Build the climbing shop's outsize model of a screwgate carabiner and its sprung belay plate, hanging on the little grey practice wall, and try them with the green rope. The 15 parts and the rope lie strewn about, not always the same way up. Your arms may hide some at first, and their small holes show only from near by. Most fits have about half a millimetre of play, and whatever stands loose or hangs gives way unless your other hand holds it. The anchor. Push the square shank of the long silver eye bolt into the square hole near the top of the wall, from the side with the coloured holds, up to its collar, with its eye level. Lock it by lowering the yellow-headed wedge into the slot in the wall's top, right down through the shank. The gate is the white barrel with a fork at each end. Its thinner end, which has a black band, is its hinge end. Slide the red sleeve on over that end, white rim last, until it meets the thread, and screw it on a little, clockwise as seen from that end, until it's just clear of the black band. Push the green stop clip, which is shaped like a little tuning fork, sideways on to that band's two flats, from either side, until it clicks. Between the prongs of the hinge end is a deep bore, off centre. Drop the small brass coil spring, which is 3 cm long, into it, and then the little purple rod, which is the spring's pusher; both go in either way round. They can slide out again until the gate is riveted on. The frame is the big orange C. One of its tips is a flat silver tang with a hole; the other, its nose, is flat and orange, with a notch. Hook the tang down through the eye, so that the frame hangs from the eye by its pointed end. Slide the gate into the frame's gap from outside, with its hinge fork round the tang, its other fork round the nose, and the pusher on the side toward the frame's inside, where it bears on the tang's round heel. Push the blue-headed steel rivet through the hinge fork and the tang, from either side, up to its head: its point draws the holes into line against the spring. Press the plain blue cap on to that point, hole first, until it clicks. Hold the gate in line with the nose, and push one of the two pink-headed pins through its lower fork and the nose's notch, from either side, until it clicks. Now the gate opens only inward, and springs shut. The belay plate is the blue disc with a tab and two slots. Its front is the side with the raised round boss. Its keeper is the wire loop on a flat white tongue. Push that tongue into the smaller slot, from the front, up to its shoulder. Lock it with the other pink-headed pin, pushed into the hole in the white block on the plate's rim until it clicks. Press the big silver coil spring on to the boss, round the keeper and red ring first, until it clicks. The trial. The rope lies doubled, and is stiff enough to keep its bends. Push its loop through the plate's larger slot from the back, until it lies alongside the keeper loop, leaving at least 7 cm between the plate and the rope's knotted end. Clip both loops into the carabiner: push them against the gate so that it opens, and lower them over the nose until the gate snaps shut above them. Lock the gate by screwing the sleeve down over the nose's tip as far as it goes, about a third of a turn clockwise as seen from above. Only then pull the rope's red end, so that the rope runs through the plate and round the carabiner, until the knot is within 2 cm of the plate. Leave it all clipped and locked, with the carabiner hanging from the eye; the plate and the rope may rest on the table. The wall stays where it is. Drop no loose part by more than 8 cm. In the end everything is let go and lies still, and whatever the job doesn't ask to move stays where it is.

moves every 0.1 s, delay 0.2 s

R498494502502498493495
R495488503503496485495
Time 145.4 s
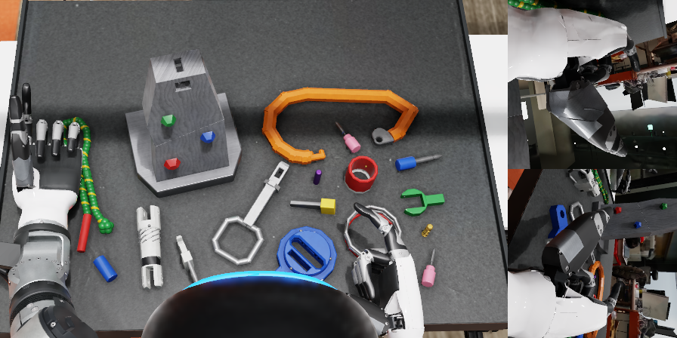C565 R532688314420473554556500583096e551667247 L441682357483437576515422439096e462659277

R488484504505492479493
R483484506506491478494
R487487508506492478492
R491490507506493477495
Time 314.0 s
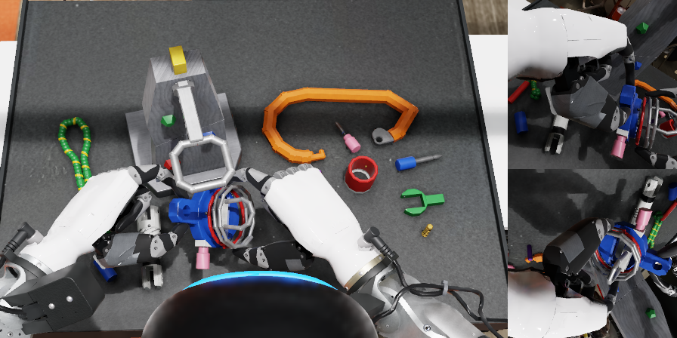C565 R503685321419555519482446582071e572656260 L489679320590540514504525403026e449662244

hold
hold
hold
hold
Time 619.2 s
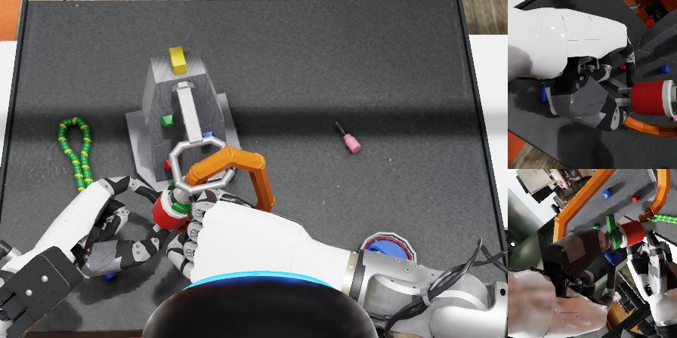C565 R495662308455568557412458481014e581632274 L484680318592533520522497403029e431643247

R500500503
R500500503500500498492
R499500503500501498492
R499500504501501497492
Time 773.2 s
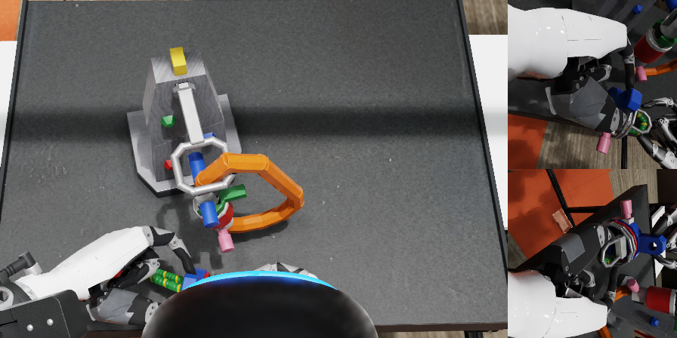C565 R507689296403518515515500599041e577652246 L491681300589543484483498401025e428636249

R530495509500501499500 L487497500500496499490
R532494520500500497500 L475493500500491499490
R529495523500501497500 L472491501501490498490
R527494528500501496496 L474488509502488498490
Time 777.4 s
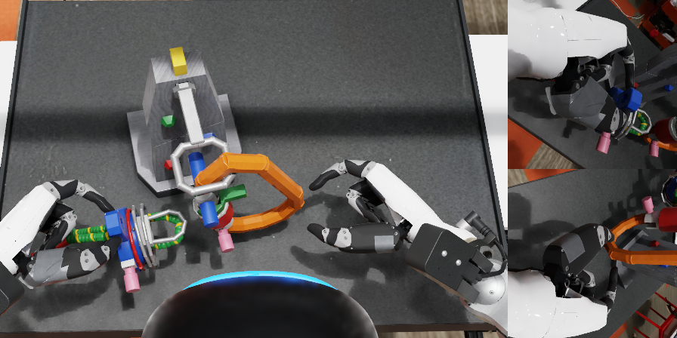C565 R526682323407535507507498600041e583641261 L472672313590537523525499403025e427623247

R506494509502503500500
R506494509
R506494508
R505495507
R505495507
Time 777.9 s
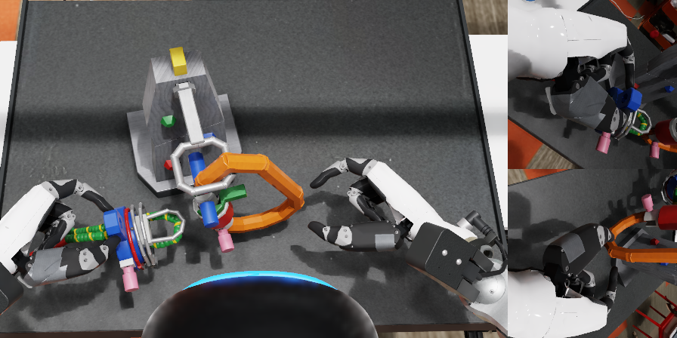C565 R526682324407535508507498600041e583641262 L471672313590537523525499403025e427623247

R505496506
R505496506
R505496506
R505496506
R505496506
R505496506
R505496506
R504497505
R503498504
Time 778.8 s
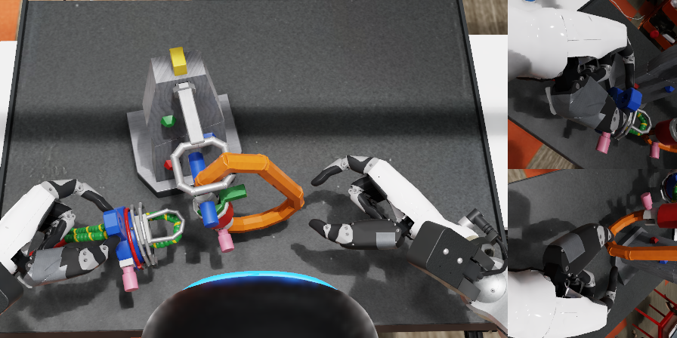C565 R527681325407534509508497600041e583641262 L471672313590537523525499403025e427623247

R502499502
hold
hold
hold
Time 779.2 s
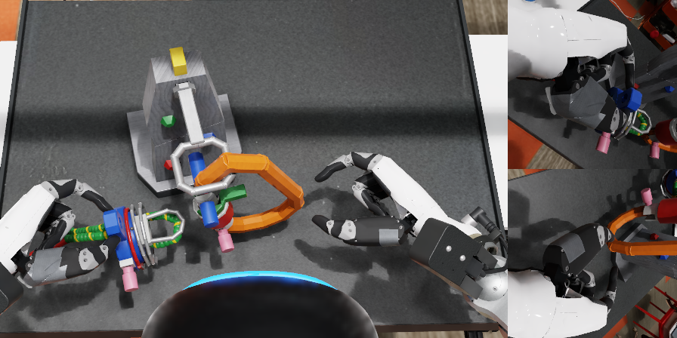C565 R528681325407535510509497600041e583641262 L471672313590537523525499403025e427623247

hold
R494501501501500500495
R490503501501500501495
R488505500
R488506498
R490507499
R490505499
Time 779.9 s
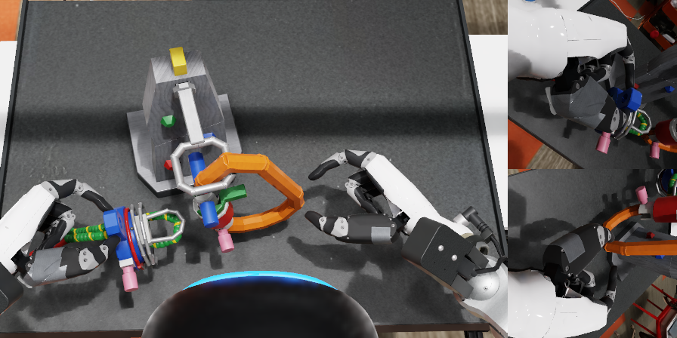C565 R525681326406533511511496599038e582643262 L471672313590537523525499403025e427623247

R489505498
R489505498
R489504497
R492502497
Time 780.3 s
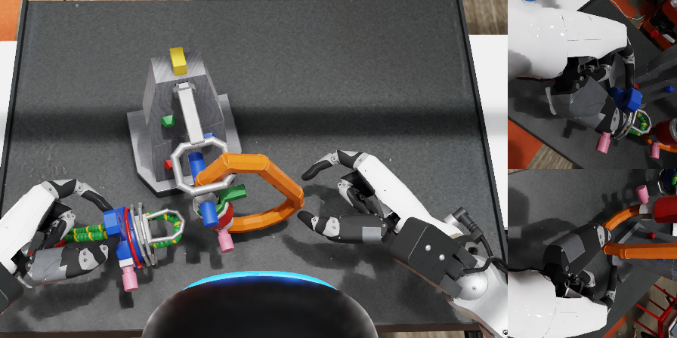C565 R523683327406533512511496599038e581644263 L471672313590537523525499403025e427623247

R494501497
R495501497
R495501497
R495501497
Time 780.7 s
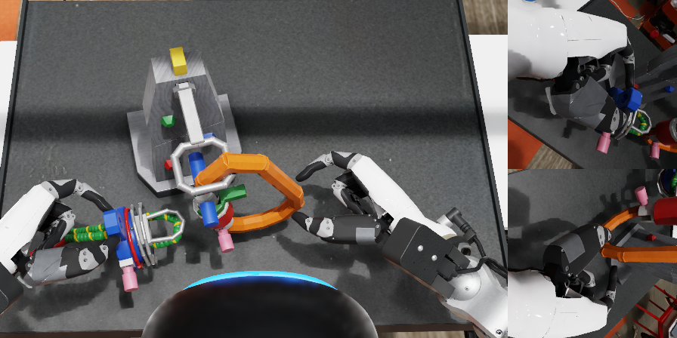C565 R522683327406533512511496599038e580644263 L471672313590537523525499403025e427623247

R495501497
R495501497
R496500498
R497500498
R497500498
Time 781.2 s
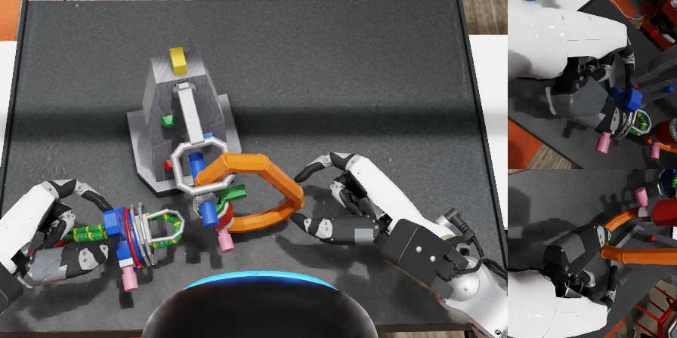C565 R522683326406534511511496599038e580644263 L471672313590537523525499403025e427623247

R497500498
R497500498
R497500498
R497500498
R498500499
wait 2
R499501500501500500466
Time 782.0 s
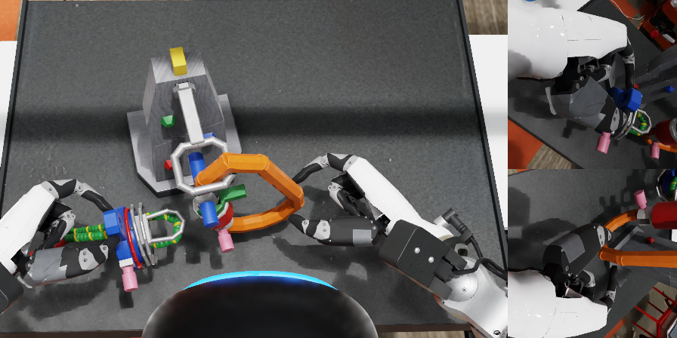C565 R521683326406534511510496599038e580644263 L471672313590537523525499403025e427623247

R499501500501500500466
R500500500500500500489
R501500500500500500489
R501500500500500500489
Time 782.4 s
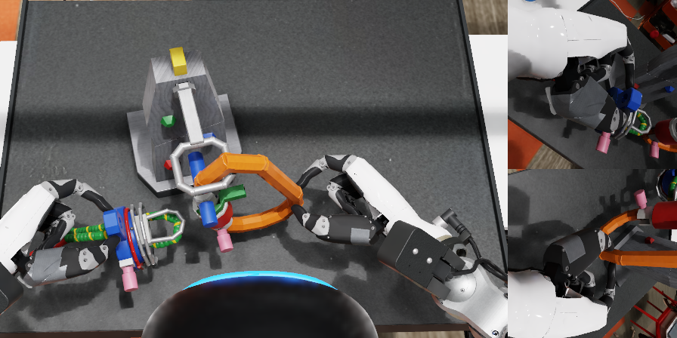C565 R521683326406533511510495599017e580645263 L471672313590537523525499403025e427623247

R501500500
R501500500
R500500499
R500501499
R500500500 L503500501500500499490
L505499502500500498490
L507499502500501497490
L509500501
L509499501
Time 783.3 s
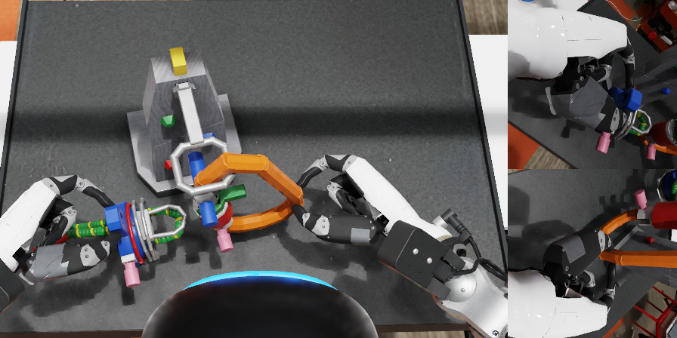C565 R521683326406533511510495599017e580645263 L472671314590536524526500403025e427624247

L509500501
L510500501
L510499501
L510499500
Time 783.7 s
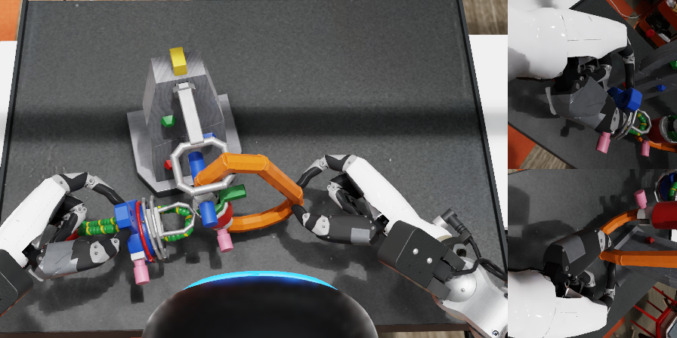C565 R521683326406533511510495599017e580645263 L475671315591535523525500403025e427626247

L511498500500500498490
L511498501
L512498500
L512497500
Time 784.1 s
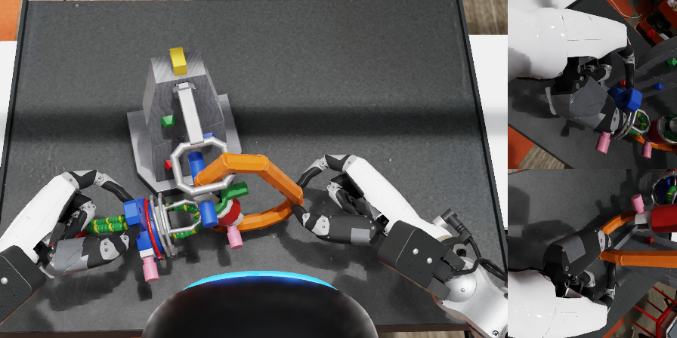C565 R521683326406533511510495599017e580645263 L477671316591535524526499403025e427627248

L512497500
L513497500
L513497500
L513498500
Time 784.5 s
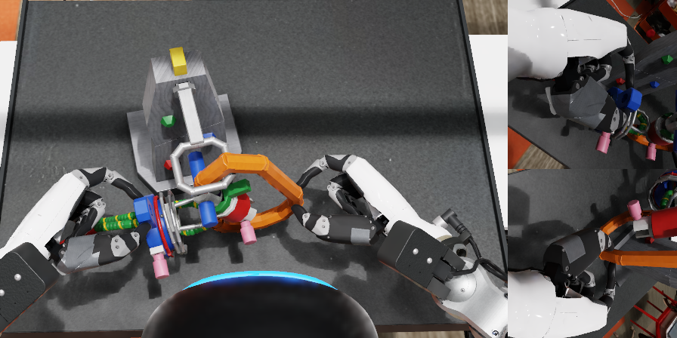C565 R521683326406533511510495599017e580645263 L480670317591535524526499404025e427628248

L513498500
L513497500
L513497499
L511497498
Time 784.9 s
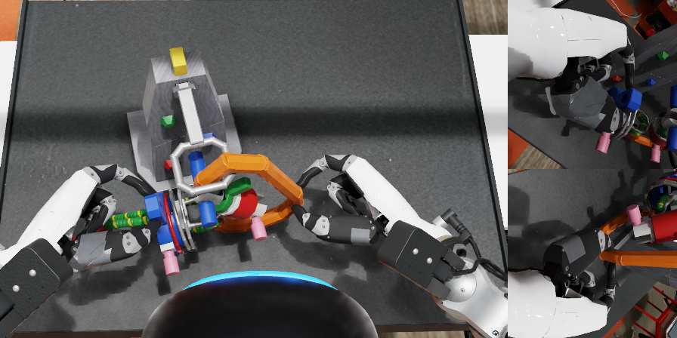C565 R521683326406533511510495599017e580645263 L482671318590535524527499404025e427630249

L509497498
L507496498
L506496498
L506495498
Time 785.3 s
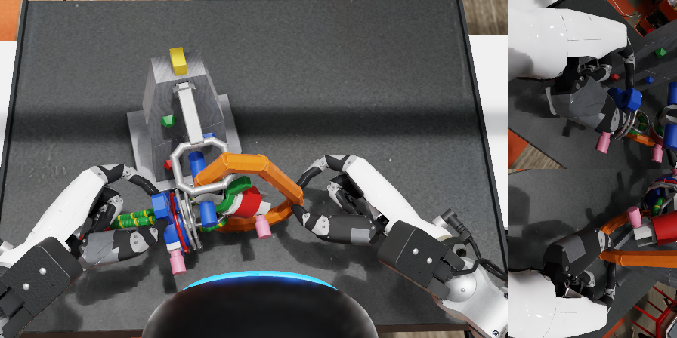C565 R521683326406533511510495599017e580645263 L483671318590535524527498404025e427631250

L506496498
L506496498
L506496498
L506496498
L506496498
L506496498
L505496499
L503497499
L502498500
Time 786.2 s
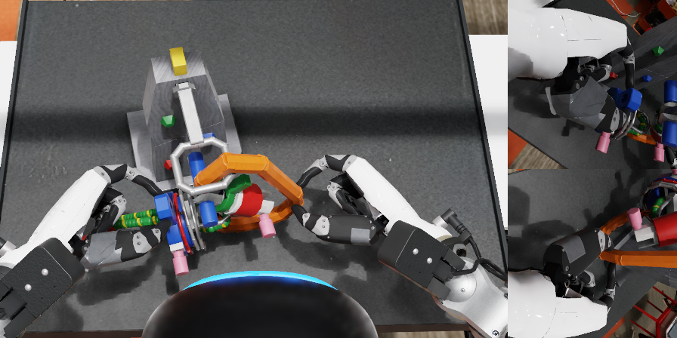C565 R521683326406533511510495599017e580645263 L485670317591535524526499403025e427631250

L502498500
L501498500
L501498500
L501498500
L501498500
L501498500
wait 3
L501501500
L501504500
L501506500
L499509500
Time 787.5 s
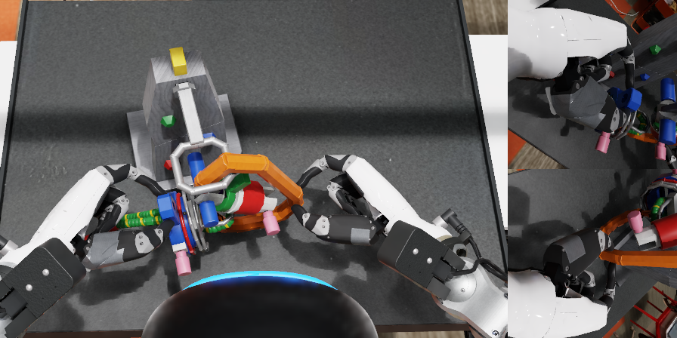C565 R521683326406533511510495599017e580645263 L485670317591533523525499403025e427632250

L498510501500499500490
L498511501
L498510501500499500490
L497510501
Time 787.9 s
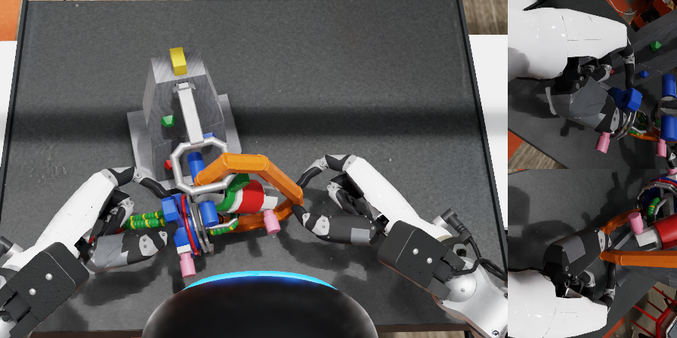C565 R521683326406533511510495599017e580645263 L486672317592532523525499403025e428634249

L497511501500499499490
L496512501
L496511501500499499490
L496512500500499499490
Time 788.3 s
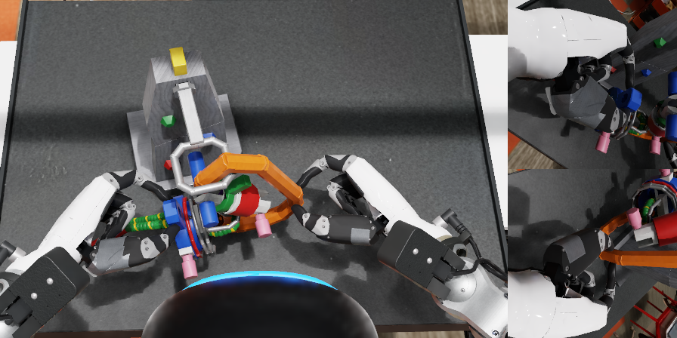C565 R521683326406533511510495599017e580645263 L486673317593529523524500403025e429637249

L496512499
L496513499499499499490
L497513499
L497514499499499499490
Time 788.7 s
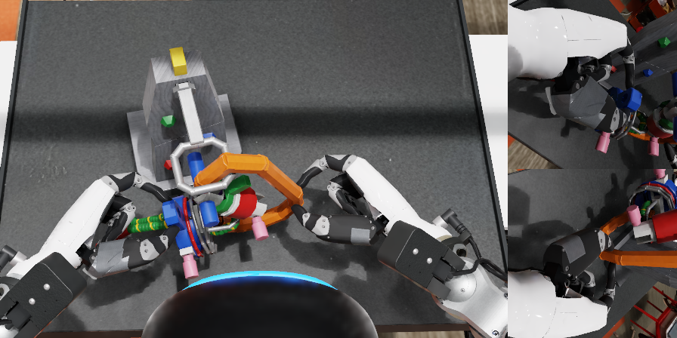C565 R521683326406534511510495599017e580645263 L486675318593527524525501403025e430640248

L497513499499500499490
L497513499
L497511499
L498509499
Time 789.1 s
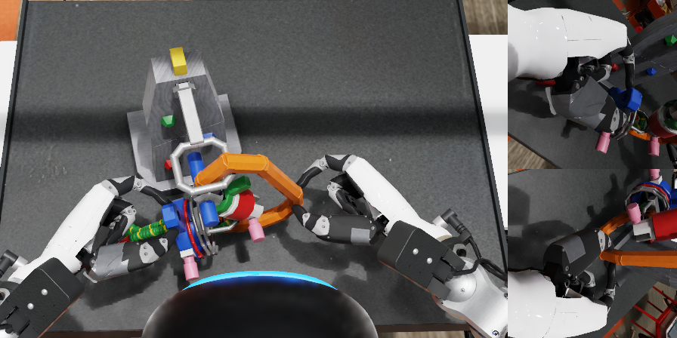C565 R521683326406534511510495599017e580645263 L486678318594524524524501403025e431642248

L498507499
L498506499
L498506499
L498506499
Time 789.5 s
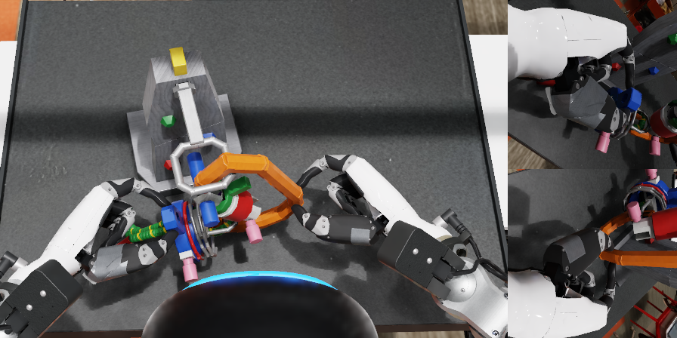C565 R521683326406534511510495599017e580645263 L486678317594524524524501403025e431643248

L498506499
L498506499
L498506499
L499506499
L499505499
L499503500
L499502500
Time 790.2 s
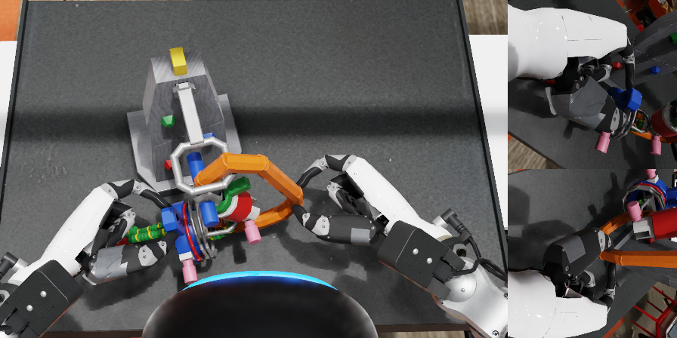C565 R521683326406534511510495599017e580645263 L485679317594524524524500403025e431643248

L499502500
L499502500
L499502500
L499502500
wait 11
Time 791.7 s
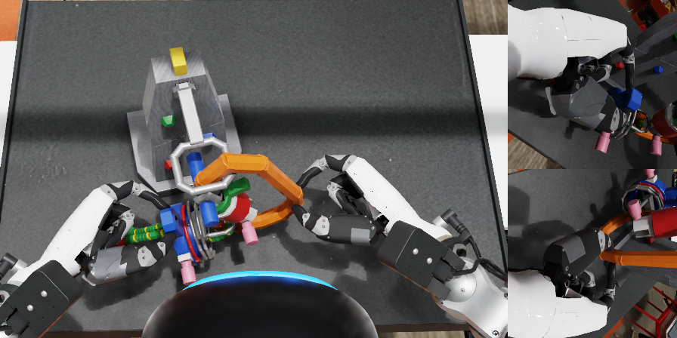C565 R521683326406534511510495599017e580645263 L485680317594525524525499403025e431644248

L500502500500500498490
L499505500501500496490
L499506500501500495490
L499505500502500496490
L498505500501500496490
L498506500501500496490
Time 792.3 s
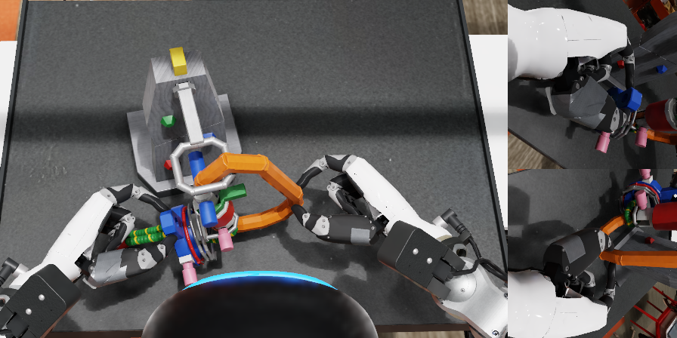C565 R521683326406534511510495599017e580645263 L485682317595520524525499403025e433646247

L499506500501501495490
L499506500502501495490
L499506499502501495490
L499506499501500495490
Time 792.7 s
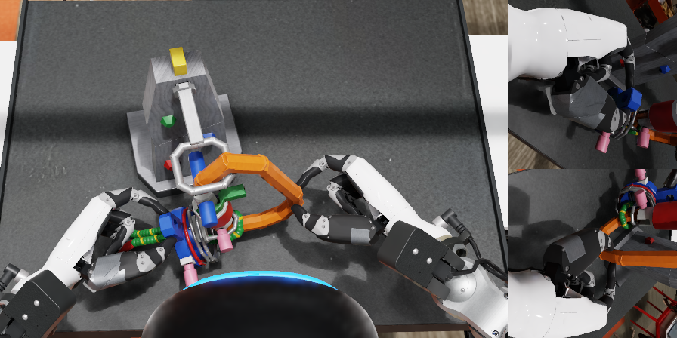C565 R521683326406534511510495599017e580645263 L485684317596514524525498403025e435650247

L499506499501500495490
L499506500501500495490
L499506500501500495490
L498506500501500494490
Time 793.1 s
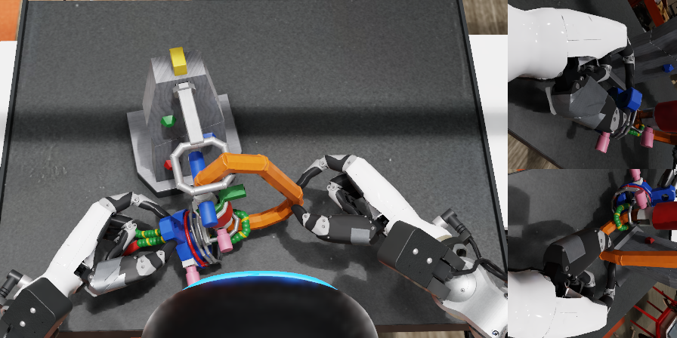C565 R521683326406534511510495599017e580645263 L485686317597509524525499403025e438654248

L498504500501500496490
L499502500
hold
hold
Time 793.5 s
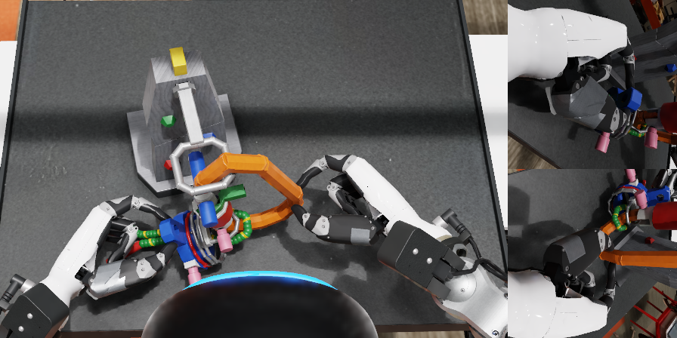C565 R521683326406534511510495599017e580645263 L485688317597504524525499403025e441656249

hold
L501500500
L501501500
L501502500
L501503500
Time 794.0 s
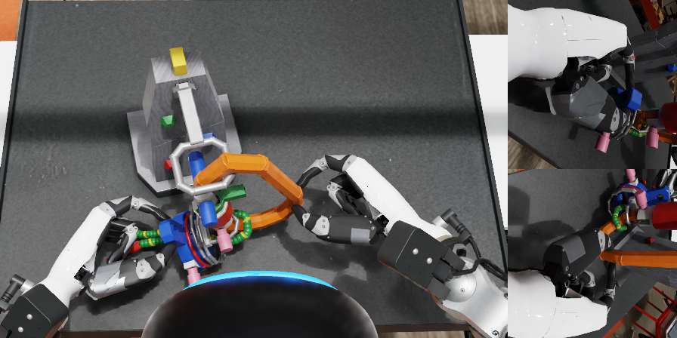C565 R521683326406534511510495599017e580645263 L485688317597504524524499403025e441657249

L501504500
L501504500
L501504499
L502504499
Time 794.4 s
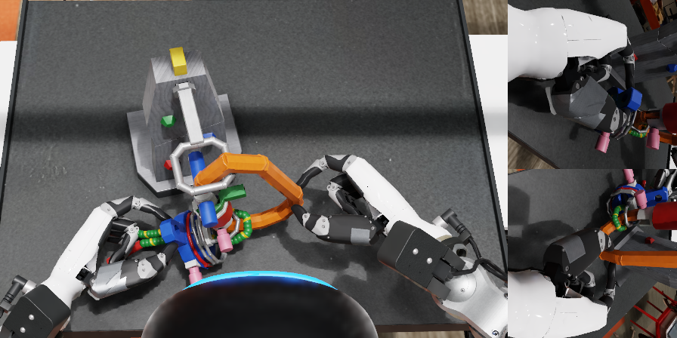C565 R521683326406534511510495599017e580645263 L485689318597503525525499403025e442657249

L502503499
L502502499
L501501499
L501501499
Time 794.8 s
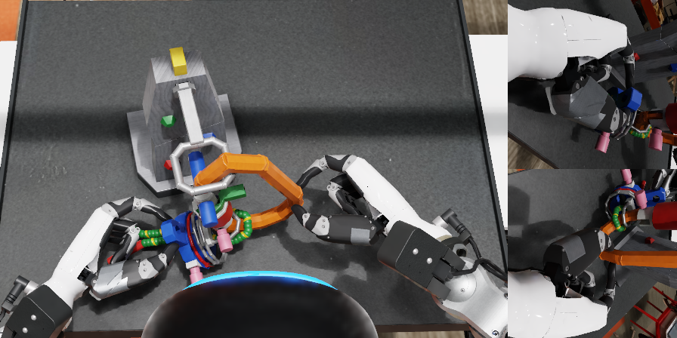C565 R521683326406534511510495599017e580645263 L485690318597503525525499403025e442658250

L501501499
L501501499
L501501499
hold
hold
L501501499500500500514
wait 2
L499501500499500500494
L499502500499500500493
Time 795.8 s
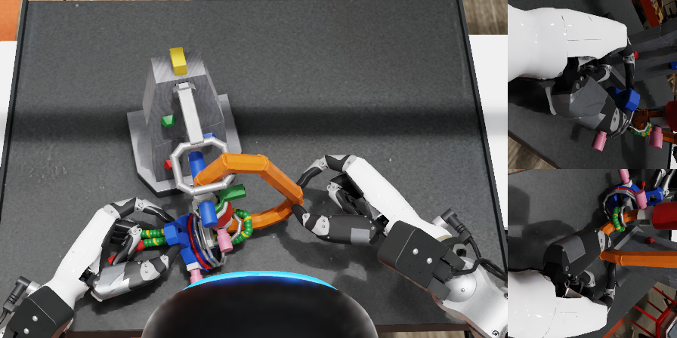C565 R521683326406534511510495599017e580645263 L486690317597503524524499403026e443658250

hold
L499502500
hold
hold
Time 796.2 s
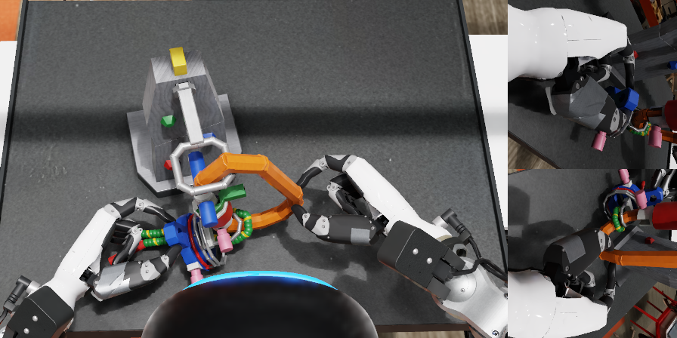C565 R521683326406534511510495599017e580645263 L486690317597503524524499403026e443658250

L499501500499500500508
L499501500499500500508
hold
hold
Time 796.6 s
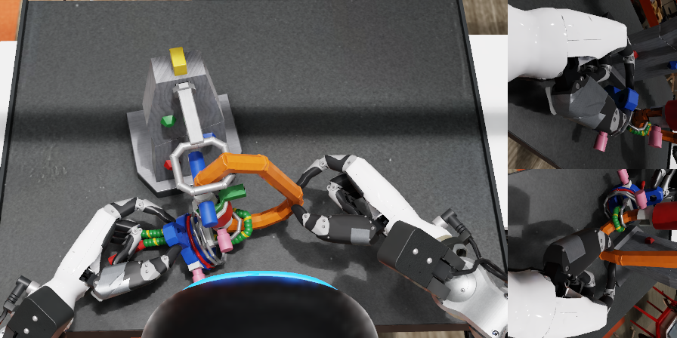C565 R521683326406534511510495599017e580645263 L486690317597503524524499403026e443658250

hold
L499501500499500500514
L499501500500500501514
L500500500500500500509
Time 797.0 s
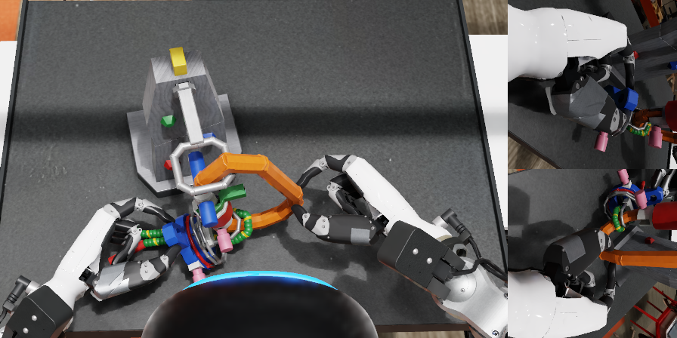C565 R521683326406534511510495599017e580645263 L486690317597503524524499403028e443658250

hold
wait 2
L500500500500500500506
L500500500500500500506
L500500500500500500505
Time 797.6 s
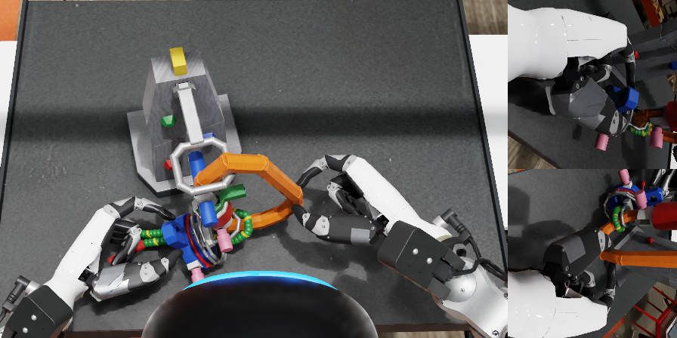C565 R521683326406534511510495599017e580645263 L485690317597503524524499403037e442658250

hold
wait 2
L493497498
L487494497
L488493498
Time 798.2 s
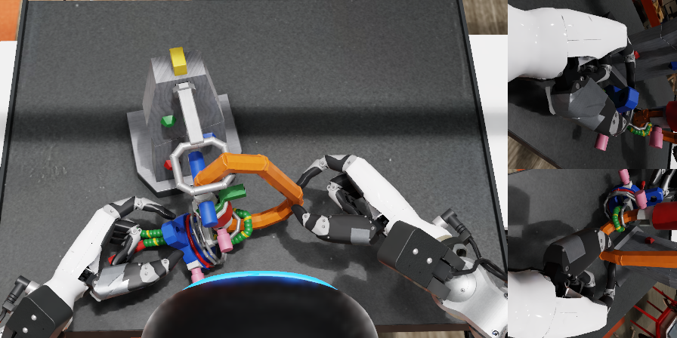C565 R521683326406534511510495599017e580645263 L485690317597504524524498403039e442658249

L484485498
L479478496
L482482497
L492489501
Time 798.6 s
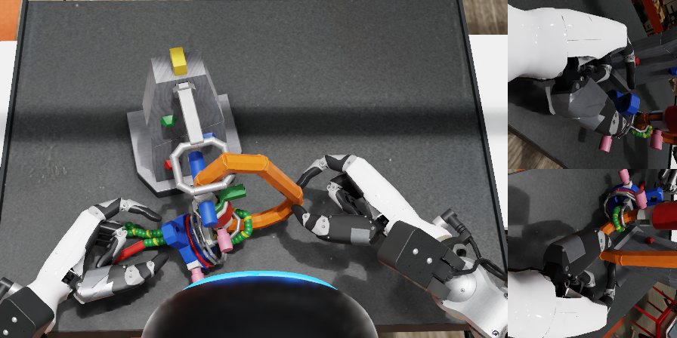C565 R521683326406534511510495599017e580645263 L479687315597504523524498403039e439655248

L498496502
L498498501
L498499501
L498499501
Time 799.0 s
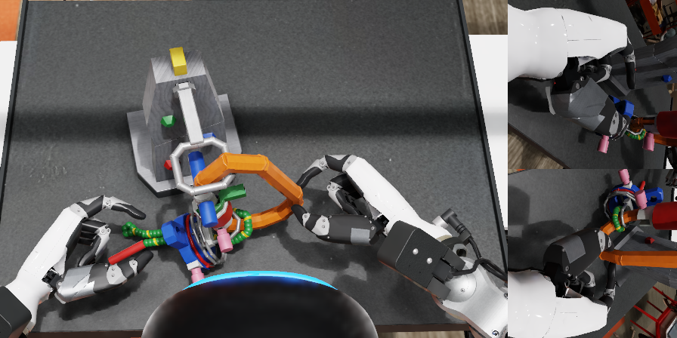C565 R521683326406534511510495599017e580645263 L478684315597503523523499403039e437653247

L497500501
L497500501
L497500501
L497500501
L497500501
L498500501
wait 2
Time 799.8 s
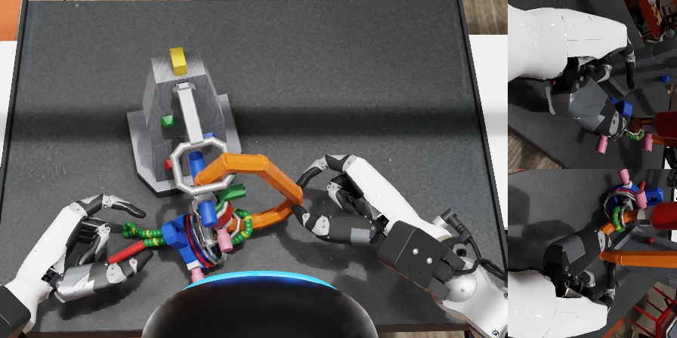C565 R521683326406534511510495599017e580645263 L478684315597503524524499403039e437652247

hold
L498505502499501508500
L498509504499503516500
L501513504498505521496
L503514503498506521500
L502515503498506522500
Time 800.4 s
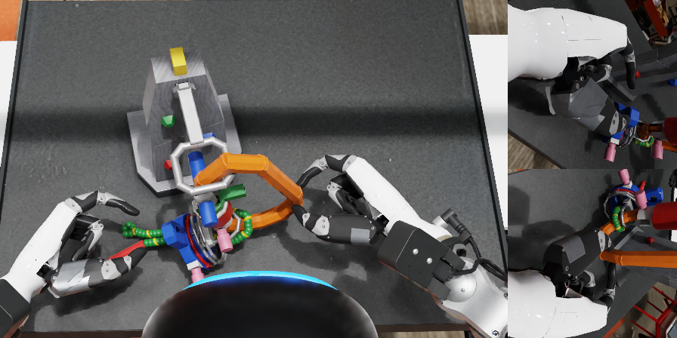C565 R521683326406534511510495599017e580645263 L476686317596517522522501403039e435649248

L501514504498506522500
L501514504498506522500
L501514504499506522500
L500515504499505522495
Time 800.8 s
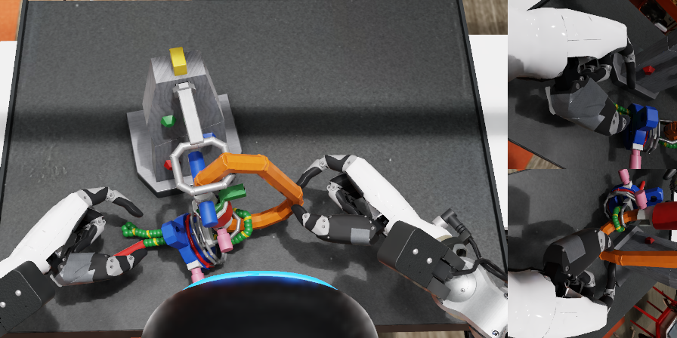C565 R521683326406534511510495599017e580645263 L476690318590542515515502401039e432645251

L500514505499505522495
L499514505498505523500
L498514505498505523500
L498510503499504516500
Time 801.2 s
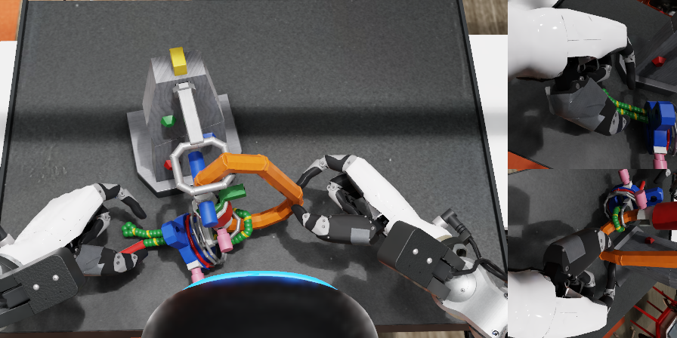C565 R521683326406534511510495599017e580645263 L476695320577563508508503400037e431642255

L497509503499503514500
L498508504500503514500
L499508505500504515500
L499508504500504514500
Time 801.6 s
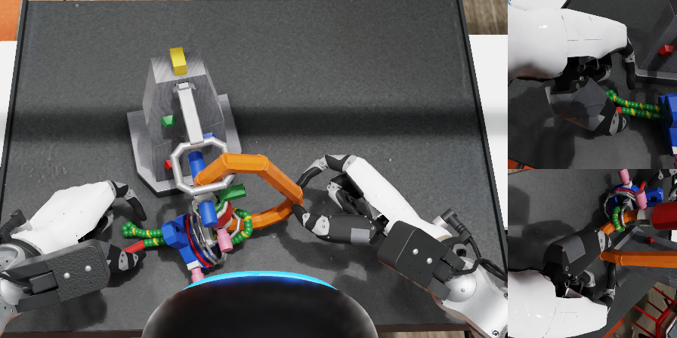C565 R521683326406534511510495599017e580645263 L475698321565576503503502400037e431641258

L499507504500504514500
L499507504500504514500
L499505504501503511500
L499502503501502507500
